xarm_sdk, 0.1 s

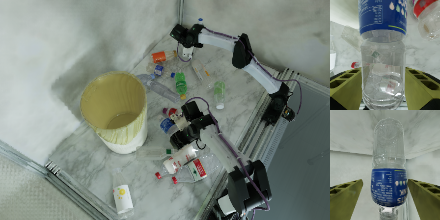R 571 -407 115, 25 -78 -58, 95 32 -3, 90. L 296 165 129, 37 6 -93, -29 -94 -18, 60. Camera 128 518 1029, 29 -42 -86, -83 -56 -1
right.set_servo_cartesian([571.0, -407.5, 115.3, -177.4, 54.8, 110.8])
right.set_gripper_position(825)
left.set_servo_cartesian([295.8, 164.6, 129.1, -169.2, -19.5, -20.9])
left.set_gripper_position(551)

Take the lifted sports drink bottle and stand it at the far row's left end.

right.set_servo_cartesian([548.1, -375.3, 173.3, -183.7, 54.2, 105.9])
right.set_gripper_position(832)
left.set_servo_cartesian([339.5, 89.1, 154.1, -166.9, -34.5, -27.4])
left.set_gripper_position(489)
